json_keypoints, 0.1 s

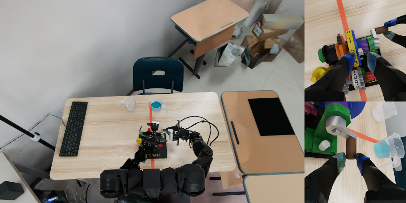R 356 -106 80, 43 78 -46, 76 -4 64, 17. L 306 -21 154, 58 -15 -80, -25 -97 0, 20. Camera -87 -10 1242, 50 0 -87, -3 -100 -2
{"right": {"points": [304.4, -199.3, 135.5, 341.5, -105.5, 67.9, 369.9, -106.9, 91.9]}, "left": {"points": [237.4, -3.8, 250.9, 301.4, -40.6, 154.2, 311.4, -1.9, 154.4]}}

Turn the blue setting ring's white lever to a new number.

{"right": {"points": [304.3, -199.3, 135.4, 346.9, -105.7, 72.4, 364.6, -106.6, 87.4]}, "left": {"points": [241.6, -5.4, 244.7, 306.7, -41.3, 148.5, 316.1, -4.0, 148.7]}}
